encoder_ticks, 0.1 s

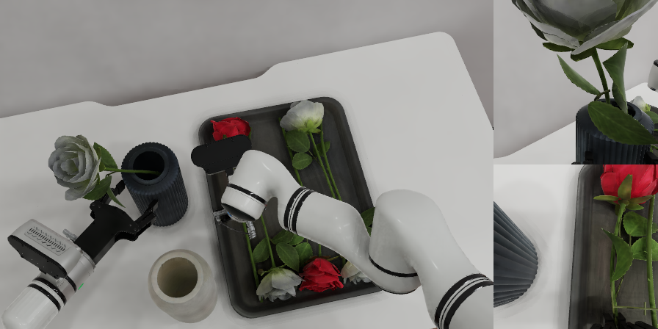R joints 75 126 -125 -27 46 60 47, 404 -20 25, 21 1 -98, 8 -100 1, 6. L joints -12 -88 134 68 0 28 -43, 429 151 157, 68 -65 -34, -69 -72 0, 60. Camera 97 39 1039, 37 -9 -93, -23 -97 0
2899,3484,622,1735,2571,2736,2587,6,1914,1052,3571,2820,2051,2369,1555,60

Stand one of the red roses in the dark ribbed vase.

2895,3483,620,1727,2569,2738,2592,0,1914,1052,3571,2820,2051,2369,1555,60
